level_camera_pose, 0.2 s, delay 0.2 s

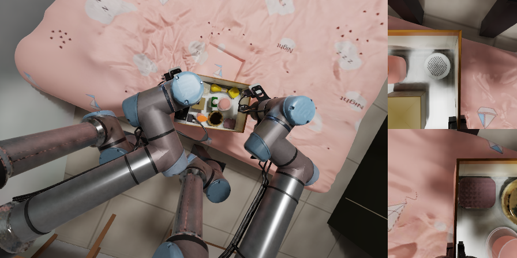R 306 662 0, 0 100 0, -99 0 17, 5. L 27 663 47, 0 100 0, -98 0 19, 5. Camera 1369, 11 99 -12, 99 -11 0
R577665250500600500401500517005 L507666262500600500402500519005

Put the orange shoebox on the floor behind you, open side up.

R562656240500600501406499535000 L495656264500600500407500536000
